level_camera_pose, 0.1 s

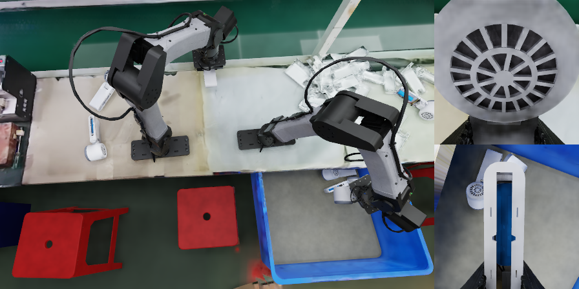R 474 836 78, 29 94 18, 47 3 -88, 20. L -29 774 506, -4 98 20, 99 1 13, 41. Camera 859, 0 96 28, 100 0 0
R618709270529594518547503412020 L493694376496598520599501513041

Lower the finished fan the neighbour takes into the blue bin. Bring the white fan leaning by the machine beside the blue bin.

R627714263538591516536501407000 L503690377495597525598500520000
